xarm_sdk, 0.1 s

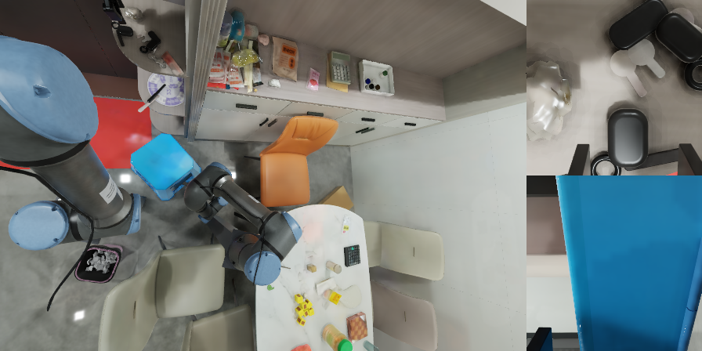R 223 38 -567, 12 99 0, -1 0 -100, 88. L 667 391 125, 7 -15 -99, -91 -42 0, 50. Camera 175 28 878, 18 -33 -93, 28 -89 37
right.set_servo_cartesian([223.5, 37.7, -567.5, -89.9, 0.3, -7.1])
right.set_gripper_position(850)
left.set_servo_cartesian([667.0, 391.0, 124.6, 180.0, -9.5, -65.0])
left.set_gripper_position(481)

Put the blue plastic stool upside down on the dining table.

right.set_servo_cartesian([227.5, 50.4, -567.6, -89.9, 0.3, -10.9])
right.set_gripper_position(848)
left.set_servo_cartesian([666.9, 391.0, 124.4, 180.0, -9.5, -65.0])
left.set_gripper_position(486)
